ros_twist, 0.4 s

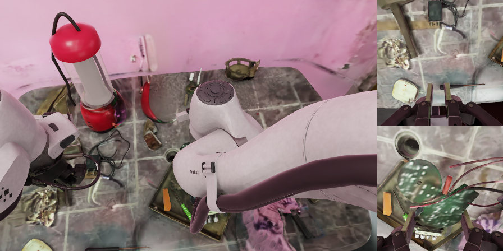R 414 -119 89, -2 2 -100, 28 -96 -2, 74. L 360 215 196, 1 0 -100, -3 -100 0, 22. Camera 110 -43 850, 50 -5 -86, -11 -99 0

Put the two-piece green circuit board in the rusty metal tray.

right_twist: {linear: {x: -0.081, y: 0.110, z: -0.012}, angular: {x: 0.07, y: -0.09, z: -0.01}}
right_gripper: {position: 0.033}
left_twist: {linear: {x: 0.000, y: 0.000, z: 0.000}, angular: {x: 0.00, y: 0.00, z: 0.00}}
left_gripper: {position: 0.021}
